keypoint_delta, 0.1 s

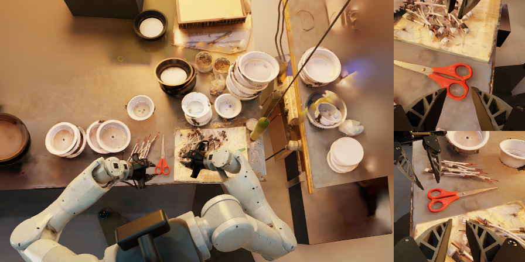R -55 1314 294, -69 70 17, 24 0 97, 18. L -186 1344 255, 59 80 15, 28 -3 -96, 33. Camera 1377, 0 95 31, 100 0 0

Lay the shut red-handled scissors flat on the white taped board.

R510497502501497514502498504 L504497499502499502495500509
